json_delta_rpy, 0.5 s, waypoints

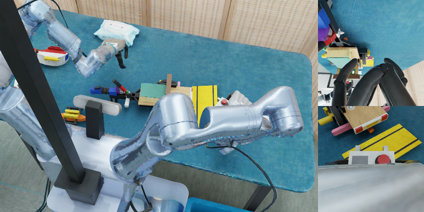R 380 -323 113, 27 65 -71, 93 -36 2, 73, tips -12 84 130, -25 143 145, -25 80 84, -39 82 69, -57 80 62. L 475 86 143, 12 -60 -79, 98 19 0, 50, tips 31 88 123, 57 127 143, 46 80 85, 53 84 62, 67 80 48. Camera -353 -277 1058, 57 15 -80, 27 -96 1

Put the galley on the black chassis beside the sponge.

{"right": {"position": {"x": 32.5, "y": 126.5, "z": 4.3}, "rotation": {"roll": -0.6, "pitch": 0.2, "yaw": 24.3}, "grip": 0.26, "thumb": {"thumb_x": 0.0, "thumb_y": -0.1, "thumb_z": 0.1}, "index": {"index_x": 0.0, "index_y": -0.2, "index_z": 0.0}}, "left": {"position": {"x": -78.6, "y": 95.8, "z": -28.1}, "rotation": {"roll": -5.5, "pitch": -1.6, "yaw": -0.6}}}
